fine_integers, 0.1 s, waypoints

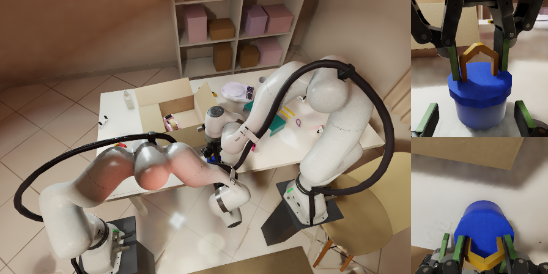R 278 -96 73, -1 0 -100, 28 -96 0, 45. L 249 -93 29, 99 2 -16, 1 -100 -1, 86. Camera -306 84 1084, 57 -13 -81, -23 -97 0
27754,-9645,7326,-31074,-4425,172,4458,24946,-9270,2860,-23845,-109,-20228,8551

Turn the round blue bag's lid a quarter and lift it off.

27683,-9588,7284,-31145,-4425,75,493,27525,-9632,2258,-23991,22,-20164,8560
